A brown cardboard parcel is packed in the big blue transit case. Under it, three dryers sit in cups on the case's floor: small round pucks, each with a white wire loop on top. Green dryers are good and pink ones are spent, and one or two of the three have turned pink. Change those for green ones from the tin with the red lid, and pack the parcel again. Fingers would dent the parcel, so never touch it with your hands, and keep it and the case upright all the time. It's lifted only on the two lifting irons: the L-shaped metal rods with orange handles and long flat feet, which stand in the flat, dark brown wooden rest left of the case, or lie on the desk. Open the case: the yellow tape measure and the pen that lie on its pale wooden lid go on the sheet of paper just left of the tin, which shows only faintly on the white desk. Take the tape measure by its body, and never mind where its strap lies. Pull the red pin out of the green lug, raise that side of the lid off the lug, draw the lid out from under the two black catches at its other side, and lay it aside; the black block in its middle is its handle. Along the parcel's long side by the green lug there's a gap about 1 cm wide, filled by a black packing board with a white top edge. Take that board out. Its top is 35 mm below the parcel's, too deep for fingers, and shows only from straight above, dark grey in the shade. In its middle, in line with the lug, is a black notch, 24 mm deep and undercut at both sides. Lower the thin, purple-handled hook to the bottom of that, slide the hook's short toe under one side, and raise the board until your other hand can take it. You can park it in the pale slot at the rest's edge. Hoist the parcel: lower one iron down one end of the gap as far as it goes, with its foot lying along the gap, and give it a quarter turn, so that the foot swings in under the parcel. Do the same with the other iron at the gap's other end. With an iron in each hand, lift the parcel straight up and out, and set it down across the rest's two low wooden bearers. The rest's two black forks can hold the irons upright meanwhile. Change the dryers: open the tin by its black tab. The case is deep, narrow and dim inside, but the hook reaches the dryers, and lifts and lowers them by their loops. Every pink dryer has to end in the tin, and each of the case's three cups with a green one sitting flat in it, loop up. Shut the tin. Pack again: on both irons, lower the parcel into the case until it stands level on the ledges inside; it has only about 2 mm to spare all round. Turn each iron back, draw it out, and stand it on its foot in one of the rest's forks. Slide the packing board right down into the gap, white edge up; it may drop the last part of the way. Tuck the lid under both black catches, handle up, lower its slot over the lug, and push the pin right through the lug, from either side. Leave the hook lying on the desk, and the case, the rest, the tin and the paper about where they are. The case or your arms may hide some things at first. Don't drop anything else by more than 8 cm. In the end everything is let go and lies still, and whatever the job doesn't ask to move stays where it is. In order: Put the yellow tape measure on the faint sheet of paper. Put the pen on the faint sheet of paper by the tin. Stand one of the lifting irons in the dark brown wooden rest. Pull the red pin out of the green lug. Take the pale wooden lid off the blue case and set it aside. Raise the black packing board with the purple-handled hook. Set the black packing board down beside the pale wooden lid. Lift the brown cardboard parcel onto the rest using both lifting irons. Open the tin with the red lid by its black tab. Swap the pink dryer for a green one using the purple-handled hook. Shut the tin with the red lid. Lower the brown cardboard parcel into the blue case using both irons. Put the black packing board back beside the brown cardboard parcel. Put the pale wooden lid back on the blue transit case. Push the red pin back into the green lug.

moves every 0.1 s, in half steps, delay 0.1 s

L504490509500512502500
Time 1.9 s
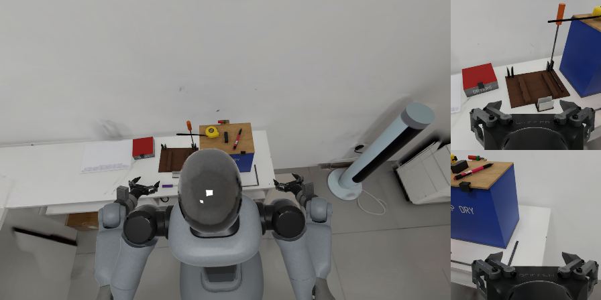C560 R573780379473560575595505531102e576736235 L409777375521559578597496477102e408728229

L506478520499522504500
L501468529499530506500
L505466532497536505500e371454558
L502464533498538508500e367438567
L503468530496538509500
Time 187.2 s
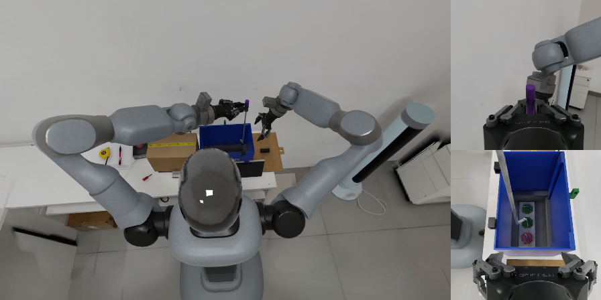C560 R541755426459591497493500600101e609651356 L525692418578538550554500416016e406614332

L496562499
L498562500
L498562500
L496560499
L496560501
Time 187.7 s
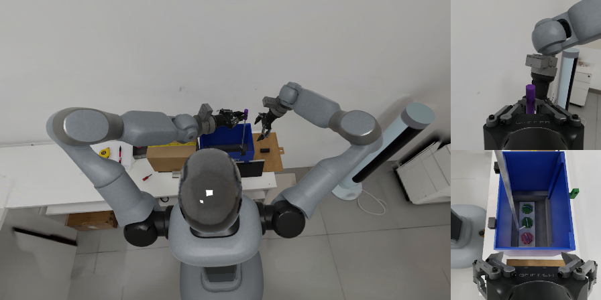C560 R541755426459591497493500600101e609651356 L526706417578538550554500416016e410617341

L496560501e502526542
L496560499e500530543
L498556500
L498556500
L496560501
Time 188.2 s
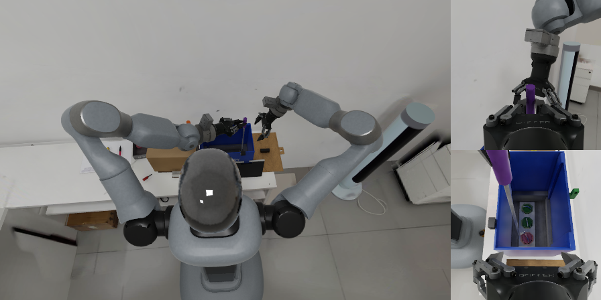C560 R541755426459591497493500600101e609651356 L526720417578538550554500416016e412624351

L495560503e492544543
L495558503e481552545
L497554503
L500552502
L497558503e489554538
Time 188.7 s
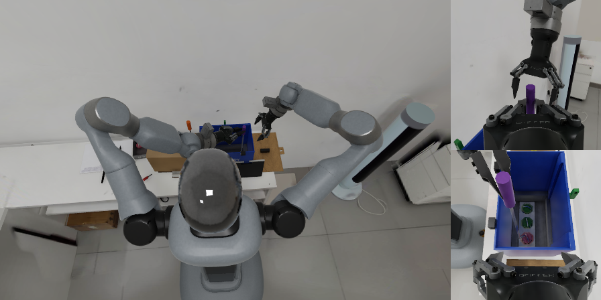C560 R541755426459591497493500600101e609651356 L526735417578538550554500416016e412634361

L497548503e474556531
L497534505
L499524504
L497526503e482534514
L497528503e476540513
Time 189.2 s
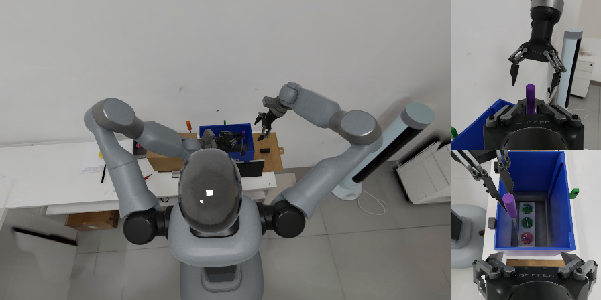C560 R541755426459591497493500600101e609651356 L526744417578539549553500415016e410643368

L497524505
L495512511
L490504516
L490502518e474516496
L488502518e470520497
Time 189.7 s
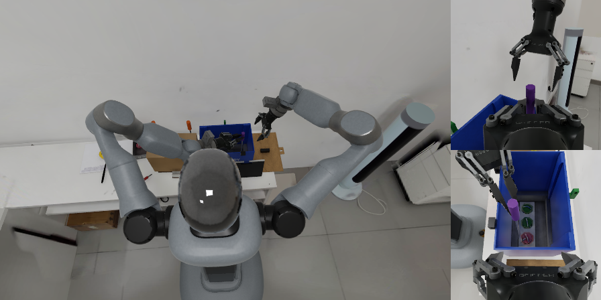C560 R541755426459591497493500600101e609651356 L524748419578539550554500416016e407648369

L490498518
L492498519
L493492513
L494484507
L498476501
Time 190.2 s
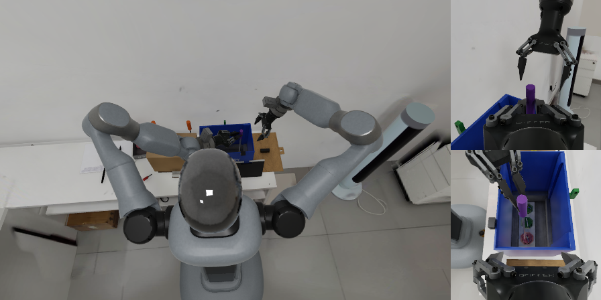C560 R541755426459591497493500600101e609651356 L523746422578539550554500416016e403649368

L500474500
L500460500
L500448502
L500438502e472476469
L498438500e471478466
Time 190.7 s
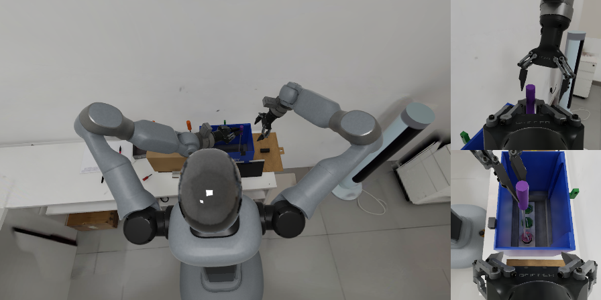C560 R541755426459591497493500600101e609651356 L523736422577539550554500416016e401644363

L500452500
L500468498
L498486500
L500494502
hold
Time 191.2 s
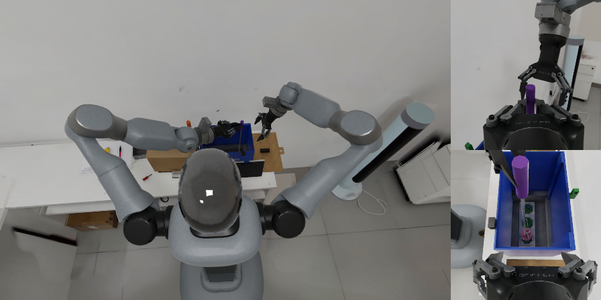C560 R541755426459591497493500600101e609651356 L523729422578538550554500416016e397641359

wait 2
L500488502
L498476500
L500446502
L500426500
L502398500
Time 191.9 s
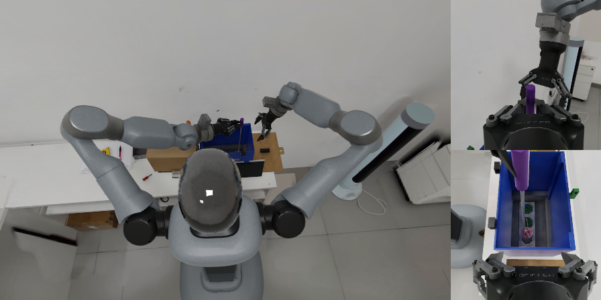C560 R541755426459591497493500600101e609651356 L523720422577539550554499416016e395637354

L500386500
L502380500
L499380504
L497398505
L494414507
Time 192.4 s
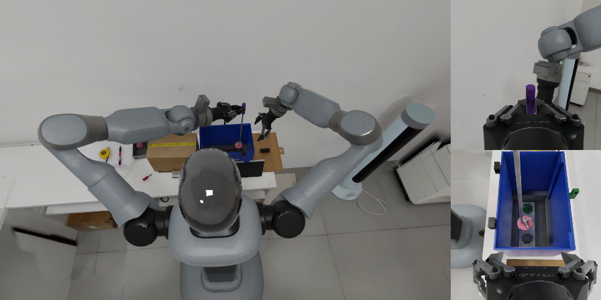C560 R541755426459591497493500600101e609651356 L523692421578539549554500416016e390629341

L486438505
L482448506
L468458507
L459460507
L448472510
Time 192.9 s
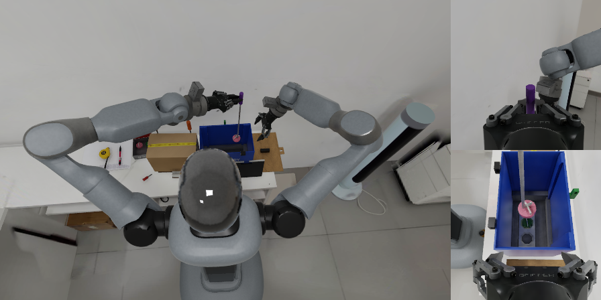C560 R541755426459591497493500600101e609651356 L517680422578539549554500416016e385629333

L442484511500496500490
L432494511
L428498510e452538470
L426502509e452540470
L451498507
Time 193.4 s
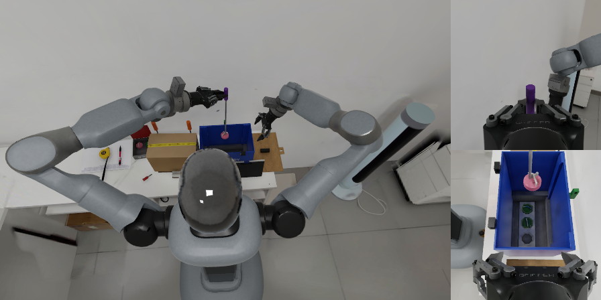C560 R541755426459591497493500600101e609651356 L501678424577539550555500416016e375635325

L451498509500496500490
L437500508
L423500511
L449498508
L451498509
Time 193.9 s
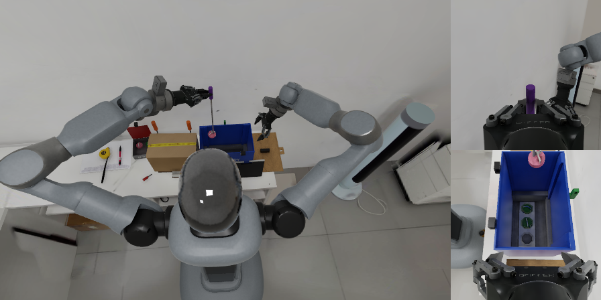C560 R541755426459591497493500600101e609651356 L487678426577539551556500417016e368642319

L437500506500498500490
L421500512
L451498509
L449498508500496500490
L436502503
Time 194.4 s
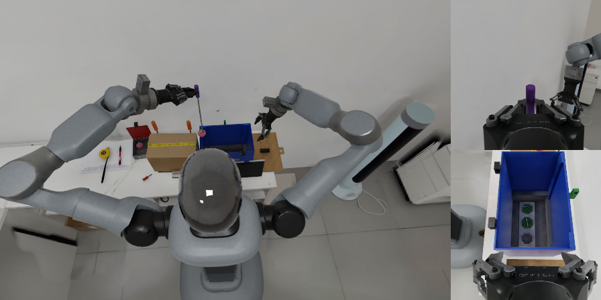C560 R541755426459591497493500600101e609651356 L473678426576539552556500417016e362649313

L422502508
L449500506
L449498506500496498490e493510476
L436502501e490518471
L422504506500494500490
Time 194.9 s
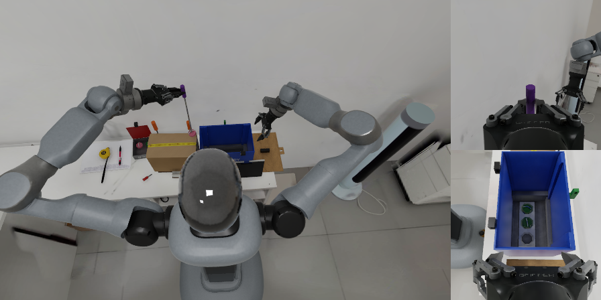C560 R541755426459591497493500600101e609651356 L457678427575539553557500418016e359656307

L448502504
L450500503
L436504501e493520478
L422504506499494498490e491522475
L448502504
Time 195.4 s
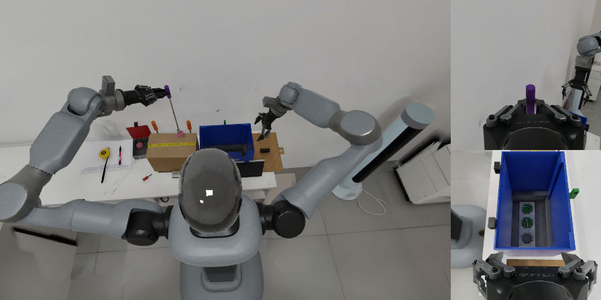C560 R541755426459591497493500600101e609651356 L442679427574539555560500420016e356662302

L448504502
L436504499
L422504506500496500490e496518483
L448502504e499498485
L448502504500496500490
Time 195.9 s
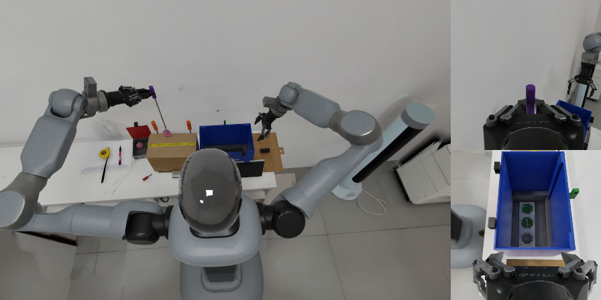C560 R541755426459591497493500600101e609651356 L428679428573539556561500421016e355668298

L436504501
L423504504500494498490
L446502504
L449502506e506474491
L436506510500496500490e508460492
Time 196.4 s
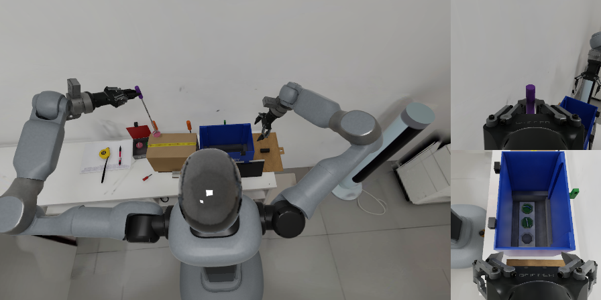C560 R541755426459591497493500600101e609651356 L414680428573538557562499421016e354670296

L419510514500492502490
L449508508
L449508517500494500490
L440512521498494500490
L426510526500492500490
